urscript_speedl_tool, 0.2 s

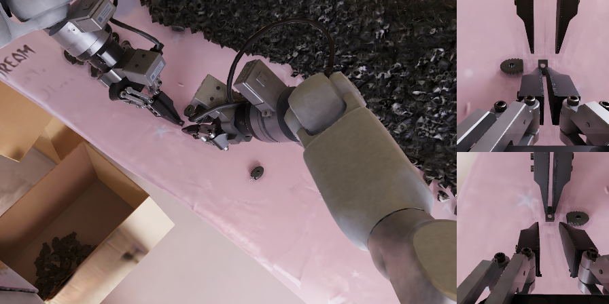R -62 953 539, -63 70 33, 45 0 89, 22. L -89 958 555, 63 71 -31, -45 1 -89, 8. Camera 973, 0 89 46, 100 0 0

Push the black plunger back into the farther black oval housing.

speedl(in_tool([0.000, 0.000, 0.000, 0.00, 0.00, 0.00]), a=5) # right
rq_move(198) # right
speedl(in_tool([0.002, 0.000, -0.001, 0.00, 0.00, 0.00]), a=5) # left
rq_move(252) # left
